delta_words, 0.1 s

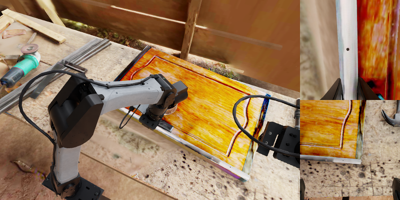R 302 388 134, 18 89 42, 90 2 -44, 98. L -3 631 327, -19 98 12, 52 0 85, 18. Camera 691, 0 82 57, 100 0 0

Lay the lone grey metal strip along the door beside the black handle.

R right 0 L left 2 tipleft 1 close 18
